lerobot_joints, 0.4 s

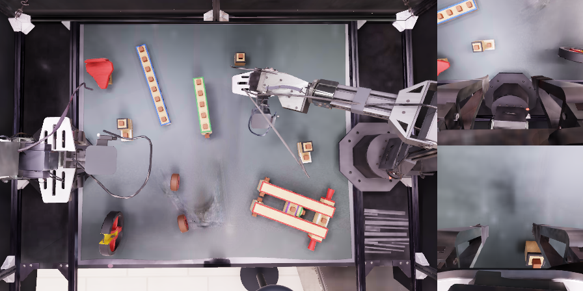R joints -23 15 17 -17 55 -104, 216 -119 54, 23 -2 -97, 0 100 -3, 52. L joints -3 -31 23 1 97 -5, 0 280 261, 0 0 -100, -100 0 0, 54. Camera 0 -1 846, 4 -1 -100, -1 -100 1
{"right_j1.pos": -23.1, "right_j2.pos": 14.8, "right_j3.pos": 16.8, "right_j4.pos": -17.0, "right_j5.pos": 55.3, "right_j6.pos": -103.6, "right_grip.pos": 98, "left_j1.pos": -2.9, "left_j2.pos": -31.2, "left_j3.pos": 23.1, "left_j4.pos": 1.3, "left_j5.pos": 97.2, "left_j6.pos": -5.4, "left_grip.pos": 100}

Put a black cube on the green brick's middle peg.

{"right_j1.pos": -23.4, "right_j2.pos": 15.6, "right_j3.pos": 14.9, "right_j4.pos": -17.8, "right_j5.pos": 55.3, "right_j6.pos": -101.9, "right_grip.pos": 100, "left_j1.pos": -2.9, "left_j2.pos": -31.2, "left_j3.pos": 23.1, "left_j4.pos": 1.3, "left_j5.pos": 97.2, "left_j6.pos": -5.4, "left_grip.pos": 100}
